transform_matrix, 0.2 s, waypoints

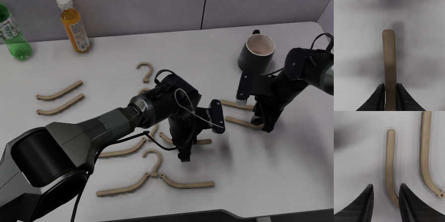R 334 -267 71, 5 16 -99, 94 -35 -1, 26. L 287 -84 43, -1 -11 -99, -100 4 1, 12. Camera 6 -18 714, 49 -4 -87, -7 -100 0
right matrix: 0.349 0.936 0.047 0.334 0.922 -0.352 0.159 -0.267 0.165 -0.012 -0.986 0.071; gripper: 0.026
left matrix: -0.035 -0.999 -0.012 0.287 -0.993 0.036 -0.110 -0.084 0.111 0.008 -0.994 0.043; gripper: 0.012

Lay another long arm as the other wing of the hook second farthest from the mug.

right matrix: 0.343 0.938 0.053 0.336 0.925 -0.347 0.157 -0.269 0.166 -0.005 -0.986 0.070
left matrix: -0.028 -1.000 -0.005 0.287 -0.996 0.028 -0.090 -0.077 0.090 0.003 -0.996 0.016; gripper: 0.000
